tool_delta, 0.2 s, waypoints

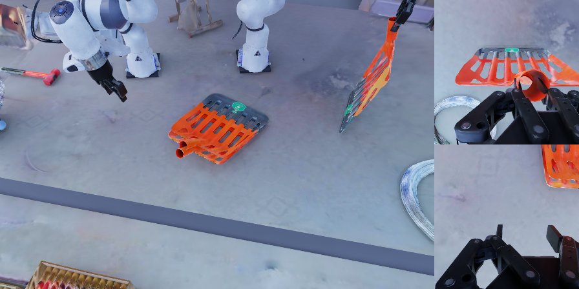R -354 714 800, 13 98 16, 82 -1 -58, 66. L 636 551 988, -7 100 1, 43 2 90, 29. Camera 1011, 0 78 63, 100 0 0

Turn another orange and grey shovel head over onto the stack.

R494485491502495499501 L543494491497493517471
